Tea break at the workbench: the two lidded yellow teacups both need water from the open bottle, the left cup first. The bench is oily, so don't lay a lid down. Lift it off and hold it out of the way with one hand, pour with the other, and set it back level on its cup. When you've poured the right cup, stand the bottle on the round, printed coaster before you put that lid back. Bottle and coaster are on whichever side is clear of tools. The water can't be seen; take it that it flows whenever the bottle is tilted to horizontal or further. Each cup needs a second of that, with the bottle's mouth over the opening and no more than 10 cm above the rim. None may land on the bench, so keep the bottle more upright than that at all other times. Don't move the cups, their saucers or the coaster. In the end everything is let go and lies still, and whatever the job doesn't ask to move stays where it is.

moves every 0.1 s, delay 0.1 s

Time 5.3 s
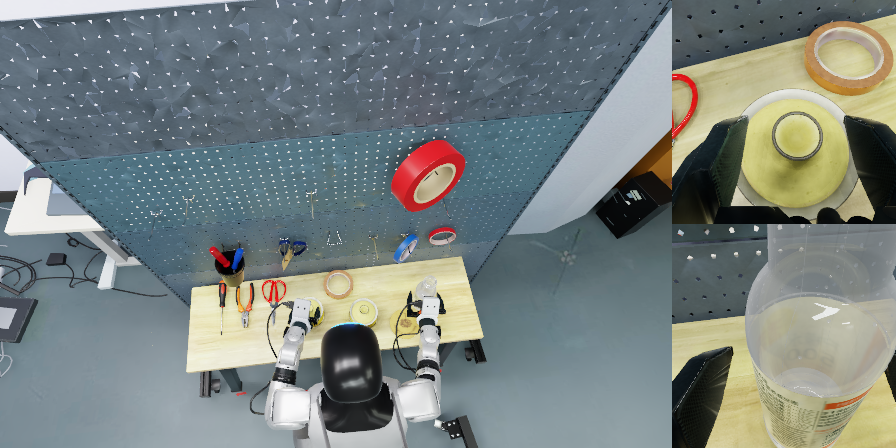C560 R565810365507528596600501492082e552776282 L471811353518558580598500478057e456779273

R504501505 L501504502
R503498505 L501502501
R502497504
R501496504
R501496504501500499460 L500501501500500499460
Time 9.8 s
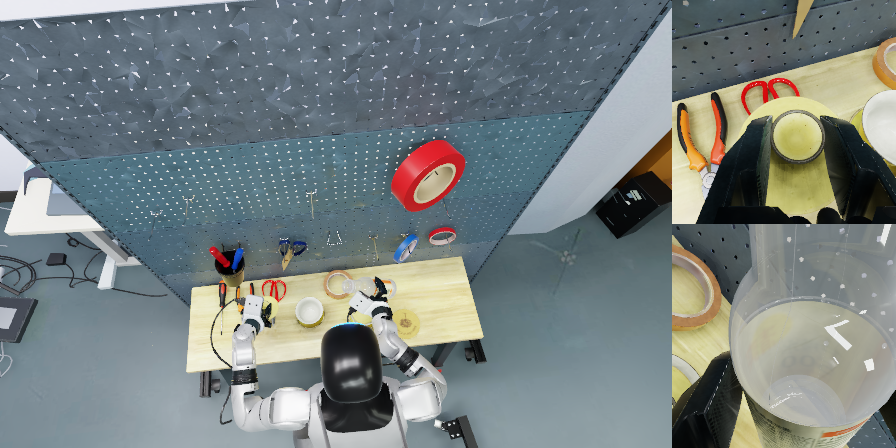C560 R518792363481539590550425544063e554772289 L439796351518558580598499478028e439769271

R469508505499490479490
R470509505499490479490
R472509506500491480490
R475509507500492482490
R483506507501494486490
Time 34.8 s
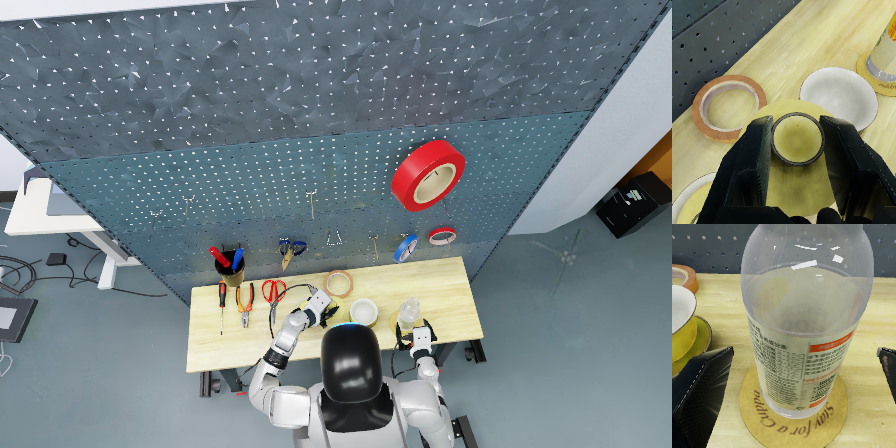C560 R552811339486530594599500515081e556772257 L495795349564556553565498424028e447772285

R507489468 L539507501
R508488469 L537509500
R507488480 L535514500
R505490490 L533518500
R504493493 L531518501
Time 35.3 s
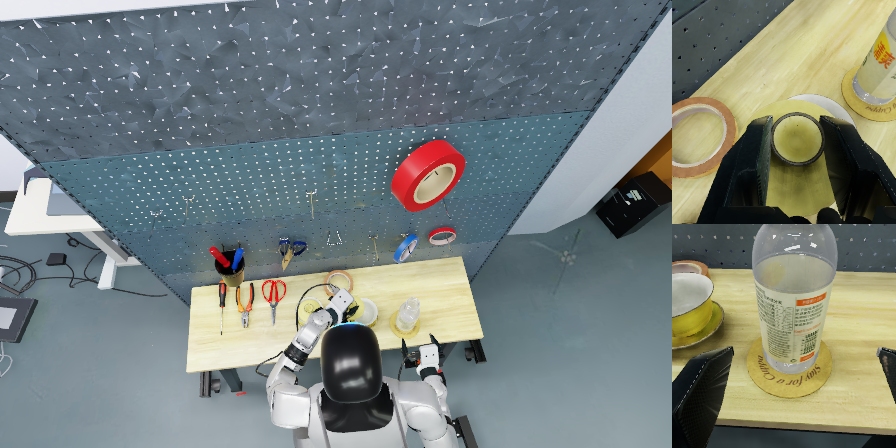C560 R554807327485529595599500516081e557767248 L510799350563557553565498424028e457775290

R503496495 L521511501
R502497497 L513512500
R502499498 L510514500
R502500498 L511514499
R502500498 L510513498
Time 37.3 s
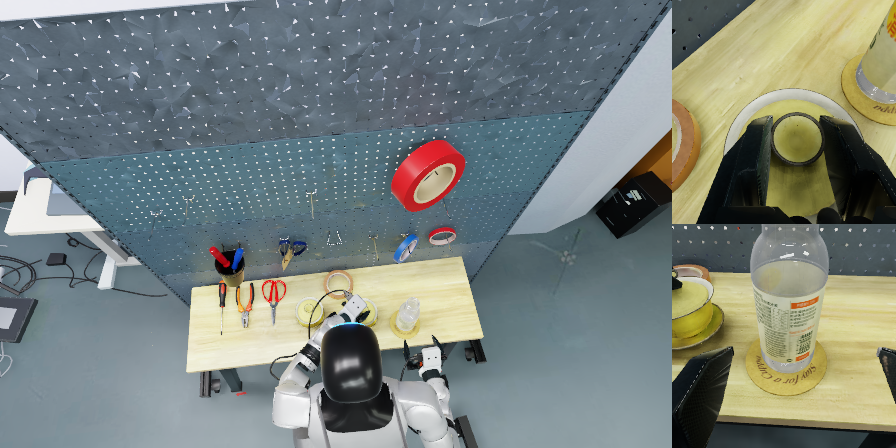C560 R555806325485528595599500515081e557766246 L518813351563557553565499424028e465777290

L500500500500500500530
L500500500500500500530
L500499500500500500523
L500500500500500500505
hold
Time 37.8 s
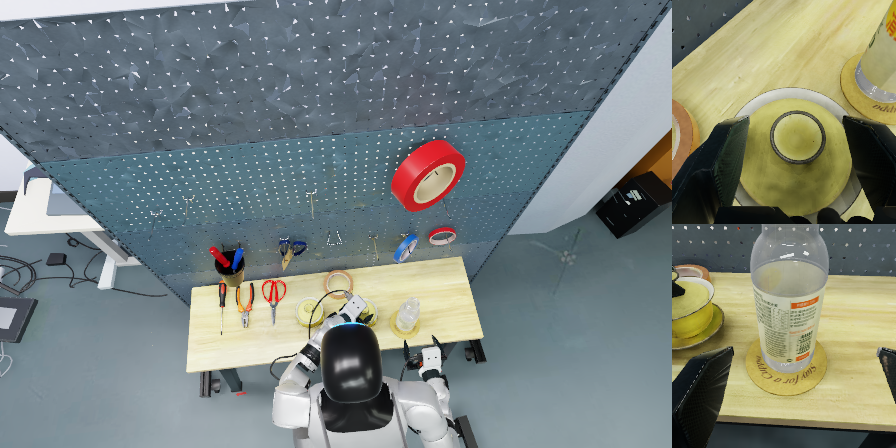C560 R555806325485528595599500515081e557766246 L518813351563557553565499424056e465777290

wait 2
L499494500
L497489498
L491480494
L486475491
L480467485
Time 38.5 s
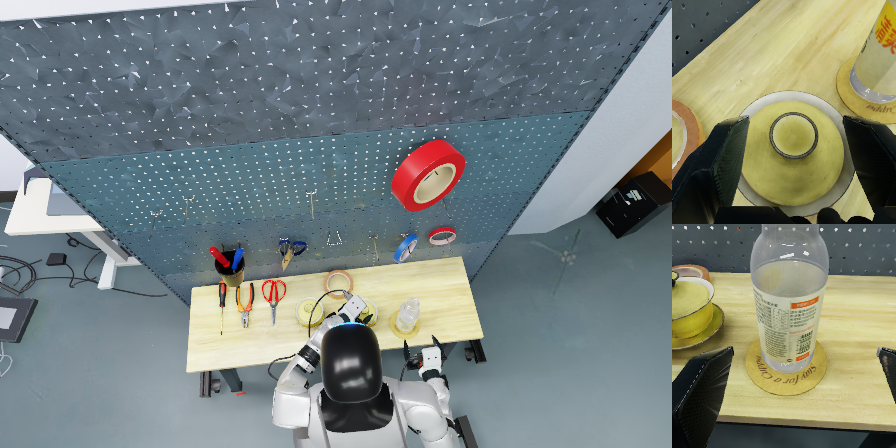C560 R555806325485528595599500515081e557766246 L517809349563557553565500424056e463777289

L476463481
L483473487
L493486494
L498497499
L498500500
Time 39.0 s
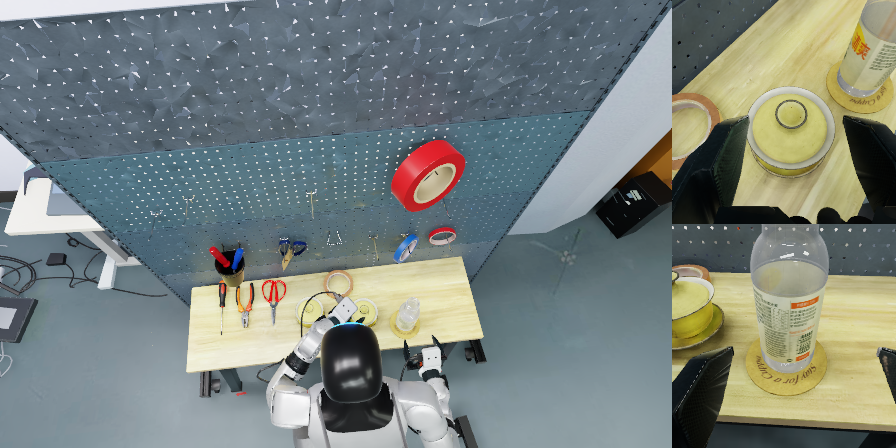C560 R555806325485528595599500515081e557766246 L511798344563557553565500424056e457777285

L498500500
L498500500
hold
hold
hold
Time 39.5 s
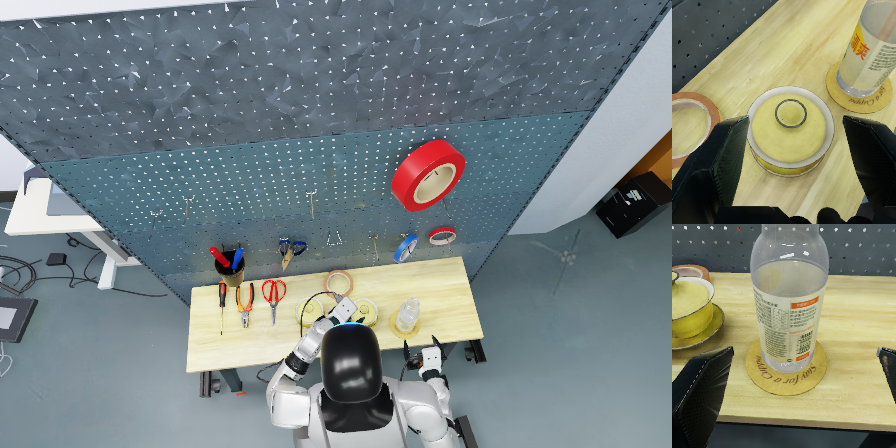C560 R555806325485528595599500515081e557766246 L510798344563557553565500424056e457777285

hold
hold
hold
hold
hold
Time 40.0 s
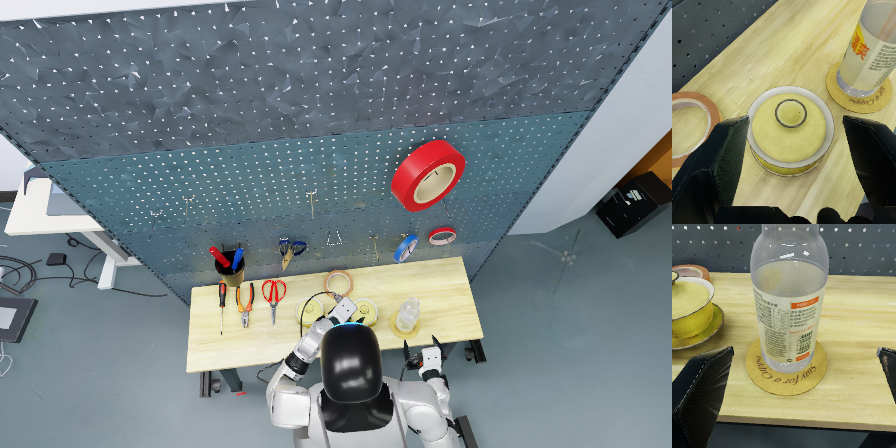C560 R555806325485528595599500515081e557766246 L510798344563557553565499424056e457777285

hold
hold
hold
hold
hold
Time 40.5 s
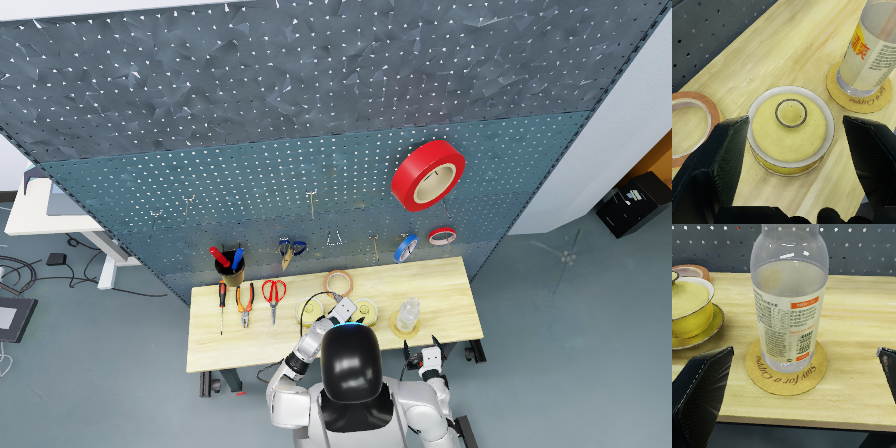C560 R555806325485528595599500515081e557766246 L510798344563557553565499424056e457777285

done
